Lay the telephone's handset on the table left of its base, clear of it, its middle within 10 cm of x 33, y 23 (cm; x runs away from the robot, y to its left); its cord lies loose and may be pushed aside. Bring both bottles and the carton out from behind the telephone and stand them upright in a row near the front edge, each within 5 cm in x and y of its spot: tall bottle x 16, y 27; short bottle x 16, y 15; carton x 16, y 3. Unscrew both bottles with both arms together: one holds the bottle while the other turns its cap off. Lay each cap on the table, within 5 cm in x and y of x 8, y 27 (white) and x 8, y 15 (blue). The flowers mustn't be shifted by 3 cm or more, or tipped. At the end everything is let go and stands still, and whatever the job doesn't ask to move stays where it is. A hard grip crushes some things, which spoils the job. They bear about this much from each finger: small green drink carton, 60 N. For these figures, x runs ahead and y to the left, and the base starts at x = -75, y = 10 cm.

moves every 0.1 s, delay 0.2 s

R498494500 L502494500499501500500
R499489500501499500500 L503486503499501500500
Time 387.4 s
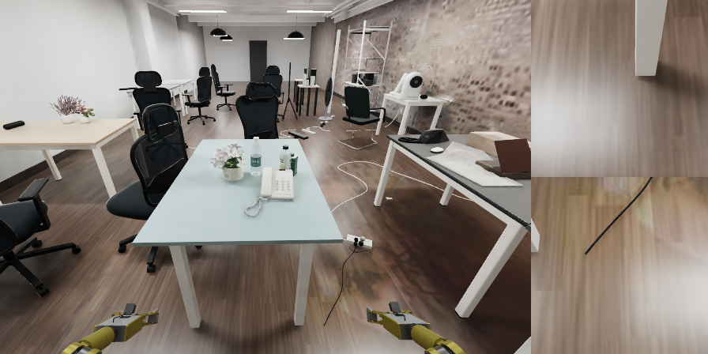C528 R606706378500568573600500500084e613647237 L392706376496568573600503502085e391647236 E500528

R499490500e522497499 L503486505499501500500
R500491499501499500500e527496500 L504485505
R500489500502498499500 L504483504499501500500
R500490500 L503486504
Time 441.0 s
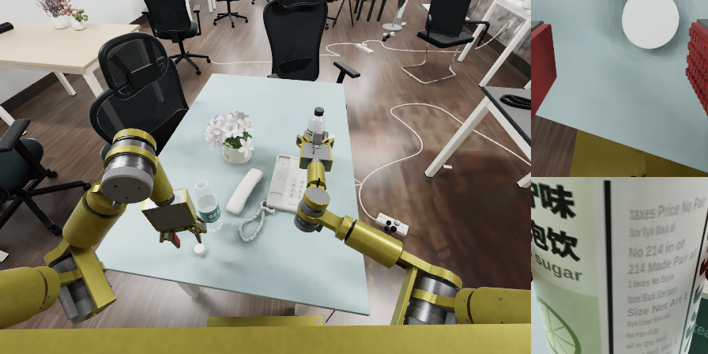C549 R547632417516523596599500484056e591626286 L448652322500600499597500523051e402617296 E500550

Le496497503
hold
hold
hold
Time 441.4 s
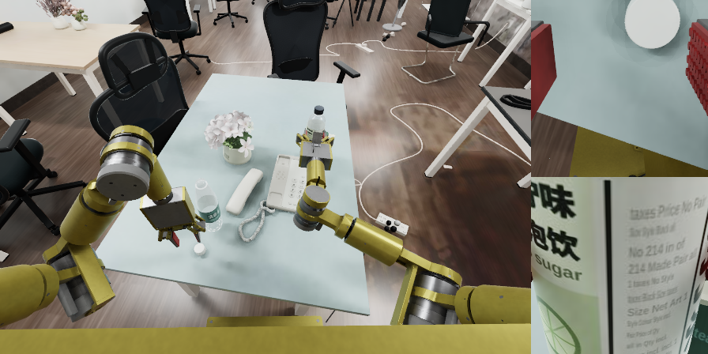C549 R546631417516523596599500484056e591625287 L448651322500600499597500523051e403616298 E500550

L521488502504508498500e510491508
L565462502511526495500e533471523
L591445495516539495500e548454531
L570454491514531497500e539459522
L527480495506512499500e516482508
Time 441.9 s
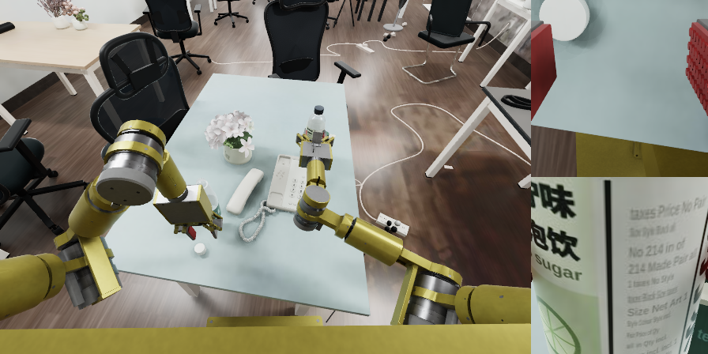C549 R546630417516523596599500484056e591625287 L466641322506599510600494497051e409610302 E500550

L505496499
hold
hold
hold
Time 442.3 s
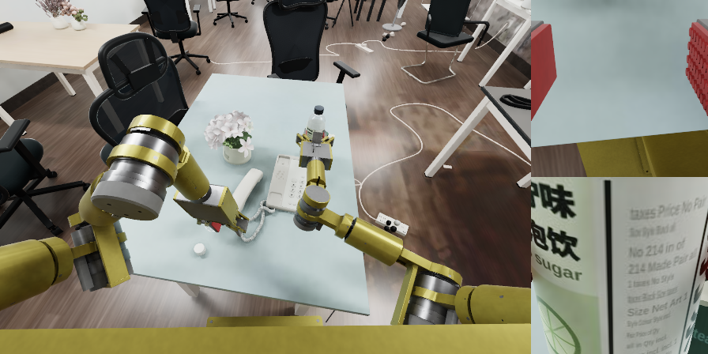C549 R546630417516523596599500484056e591625287 L479632321511598517597493477051e418600308 E500550

L503498502501502500500e499497502
L511491507503508499500e498489506
L521482513505515497500e498480512
L529474518507520496500e497471515
L532468520509522497500e497465516
L534464520511523497500e497461516
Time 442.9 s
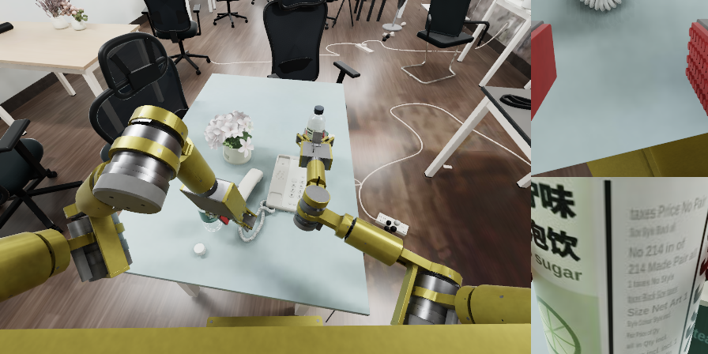C549 R546630417516523596599500484056e591625287 L486627324517597519591492459051e418594311 E500550

L533463517511523496500e496463513
L528466515510519497500e497466510
L522472512509514498500e498472507
L512483507505509499500e499483504
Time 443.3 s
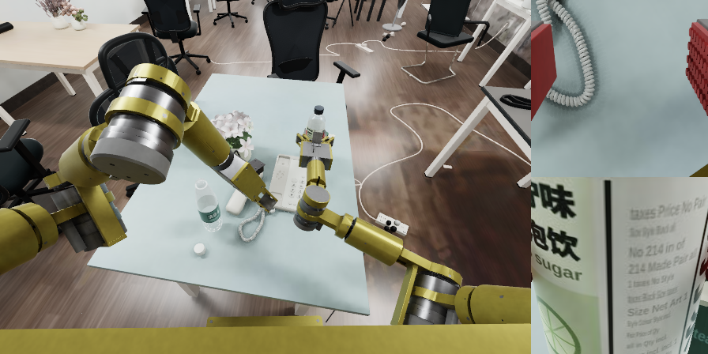C549 R546630417516523596599500484056e591625287 L501613332531592526570496429051e416580317 E500550

L504494502502503500500e500494501
hold
hold
hold
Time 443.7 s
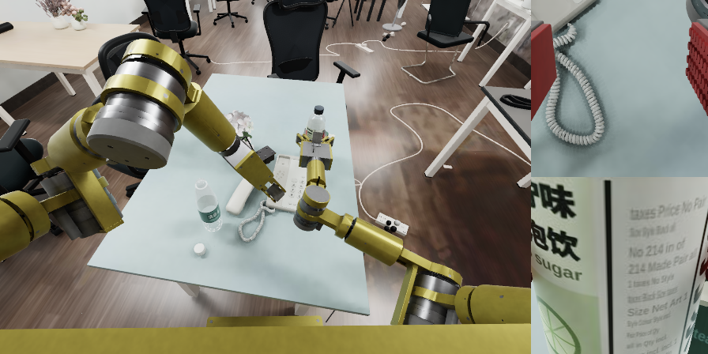C549 R546630417516523596599500484056e591625287 L505607334535590528562500422051e416573319 E500550

hold
R498499500e500500500
R495497501502497501490e505501499
R491495503504493501490e514504497
R488494502505490501490e519505496
R483493500506487501490e524506494
R478493496506484500490e529505493
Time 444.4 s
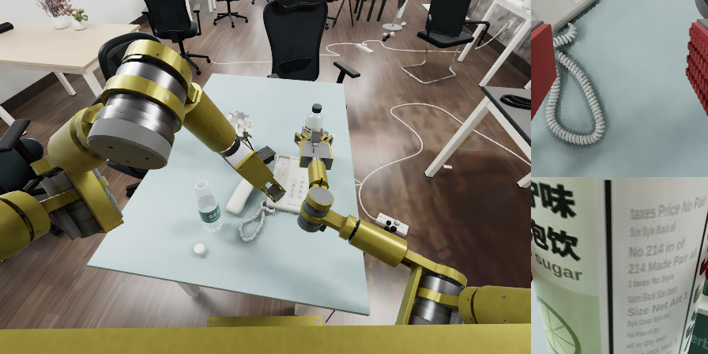C549 R543628418508519598600502491056e595626287 L505607334535590528562500422051e416573319 E500550

R474494489506482500490e533504492
R470496481506480500490e536503490
R467499473505478499490e538502489
R466502463504476498490e540500488
